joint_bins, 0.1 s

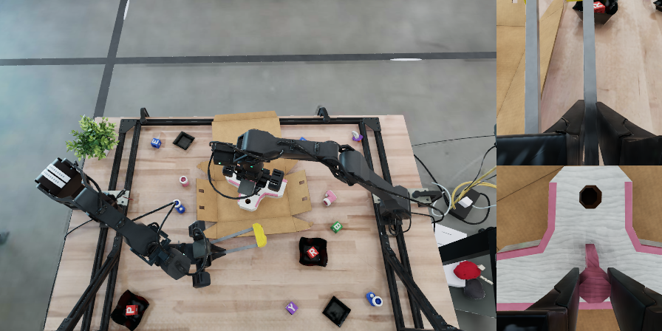R joints -9 138 133 -86 0 -80, 76 -7 120, 0 -1 -100, 33 94 -1, 20. L joints -35 95 40 11 -34 -28, -139 90 95, 12 -82 -56, -99 -15 0, 9. Camera -305 10 1041, 43 0 -90, -1 -100 0

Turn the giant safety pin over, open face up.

128 128 124 132 127 105 25 127 128 128 129 127 127 0
